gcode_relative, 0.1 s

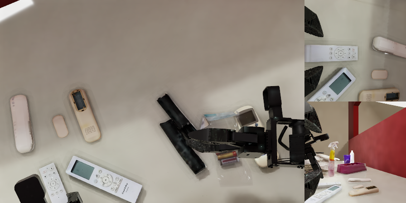R 303 -121 192, 42 91 0, 0 0 -100, 74. L 303 201 55, 42 1 -91, 4 -100 0, 60. Camera 154 16 1181, 25 -10 -96, -38 -92 0

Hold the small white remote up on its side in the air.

T1 G91 G1 X0.0 Y0.0 Z0.0 A0.0 B0.0 C0.0 S74.4
T2 G91 G1 X1.2 Y-0.8 Z-5.7 A0.0 B0.0 C0.0 S57.1
